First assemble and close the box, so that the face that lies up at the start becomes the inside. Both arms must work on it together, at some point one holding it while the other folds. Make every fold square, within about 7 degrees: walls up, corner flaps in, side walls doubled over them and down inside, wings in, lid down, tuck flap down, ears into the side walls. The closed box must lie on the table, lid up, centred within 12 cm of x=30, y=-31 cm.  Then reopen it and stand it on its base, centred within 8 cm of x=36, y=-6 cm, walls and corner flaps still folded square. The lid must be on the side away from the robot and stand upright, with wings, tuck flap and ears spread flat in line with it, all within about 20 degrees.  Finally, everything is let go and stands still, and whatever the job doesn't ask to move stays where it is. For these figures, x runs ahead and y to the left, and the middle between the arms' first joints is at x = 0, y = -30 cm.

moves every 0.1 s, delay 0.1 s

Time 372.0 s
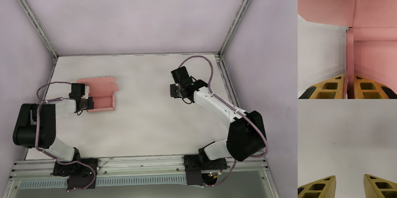C558 R533687377497582557600500506029 L409718375493584553600503509006

L496498507506504499495
L496498507505503499495
L496499506505503499495
L496500506505503499495
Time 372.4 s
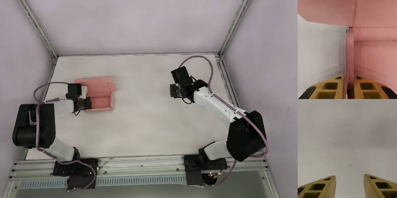C558 R533687377497582557600500506029 L406718375493584554600502508006

L499500506505503499495
L502501505504503499495
L504501505504503499495
L504501505504503499495
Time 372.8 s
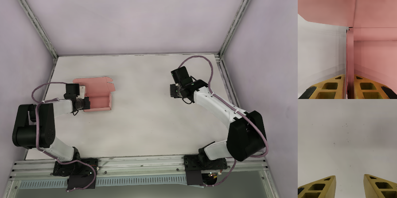C558 R533687377497582557600500506029 L405718376494583555600502508006

L504501505504503499495
L503501505504502499495
L503500504503502499495
L502499504503501499495
